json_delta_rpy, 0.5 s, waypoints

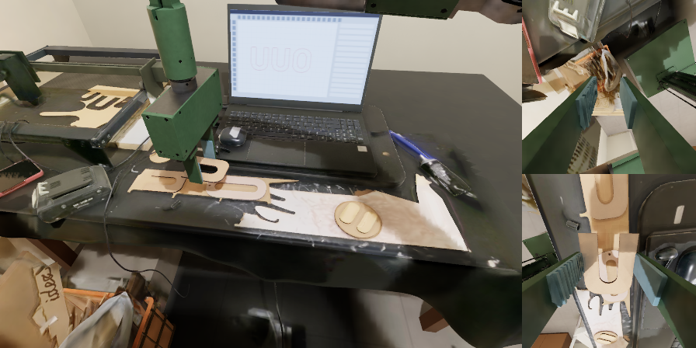R 484 95 66, 0 0 -100, 96 -27 0, 58. L 338 376 126, 1 0 -100, -57 -82 -1, 27. Base. Head -3 44. Camera 141 -6 377, 71 -2 -70, -3 -100 -1

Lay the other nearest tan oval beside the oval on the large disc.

{"right": {"position": {"x": 0.4, "y": 0.1, "z": -0.1}, "rotation": {"roll": 0.0, "pitch": -0.3, "yaw": 0.2}, "grip": 0.55}, "left": {"position": {"x": -0.3, "y": 0.0, "z": 0.7}, "rotation": {"roll": -0.5, "pitch": 0.5, "yaw": -0.2}, "grip": 0.30}, "base": {"forward": 15.1, "left": 10.0, "turn_left": 2.8}, "head": {"pan": 0.0, "tilt": -0.2}}
